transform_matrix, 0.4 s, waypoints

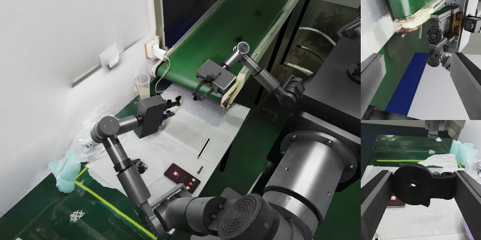R 439 -36 298, 9 95 -30, 99 -6 11, 40. L 463 97 311, -17 -94 -31, -12 -29 95, 45. Camera 63 534 969, 41 -49 -77, -77 -63 -1
right matrix: -0.090 0.992 0.089 0.439 0.309 -0.057 0.949 -0.036 0.947 0.112 -0.302 0.298; gripper: 0.040
left matrix: 0.978 -0.125 -0.165 0.463 -0.196 -0.294 -0.935 0.097 0.068 0.948 -0.312 0.311; gripper: 0.045

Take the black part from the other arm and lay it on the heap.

right matrix: -0.173 0.985 0.016 0.451 0.048 -0.008 0.999 -0.017 0.984 0.174 -0.046 0.347; gripper: 0.000
left matrix: 0.992 -0.019 -0.126 0.454 -0.127 -0.028 -0.992 0.045 0.015 0.999 -0.030 0.353; gripper: 0.046
